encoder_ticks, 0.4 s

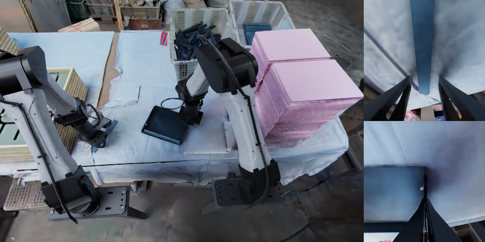R joints 22 141 70 -18 0 46, 337 -93 32, 1 0 -100, -41 -91 -1, 4. L joints 19 139 52 -4 0 46, 273 323 14, -1 -1 -100, -46 -89 1, 53. Camera -72 -4 768, 50 -7 -86, -7 -100 4
2302,3656,2843,1844,2047,2575,4,2267,3625,2636,2006,2049,2575,53

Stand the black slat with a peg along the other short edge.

2304,3657,2846,1845,2045,2575,0,2258,3624,2644,2005,2052,2572,54
